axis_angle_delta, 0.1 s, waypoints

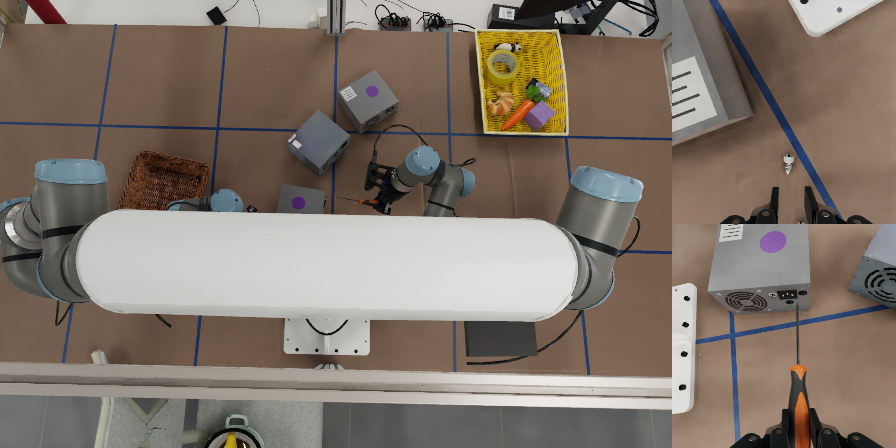R 313 -147 105, -9 30 -95, 98 -15 -14, 23. L 229 265 56, 0 0 -100, -86 51 0, 27. Camera -147 -9 1627, 25 -1 -97, 1 -100 1

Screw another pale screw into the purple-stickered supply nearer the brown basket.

right position: 1.3 -1.1 1.8; rotation: -0.16 -0.99 0.00 19.2; gripper: 0.0
left position: 0.1 -0.2 -0.5; rotation: -0.32 -0.03 -0.95 0.6; gripper: 2.7
